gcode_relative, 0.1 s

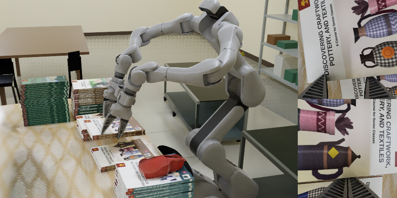R 587 -75 123, 36 9 -93, 93 4 36, 0. L 618 151 139, 36 -19 -91, -91 14 -39, 74. Camera 977 1686 893, -32 -88 -34, -94 34 0

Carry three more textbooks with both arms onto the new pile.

T1 G91 G1 X0.3 Y-21.3 Z-0.9 A0.1 B0.2 C-0.3 S0.0
T2 G91 G1 X0.3 Y-21.9 Z-0.3 A0.0 B0.4 C-0.1 S73.6
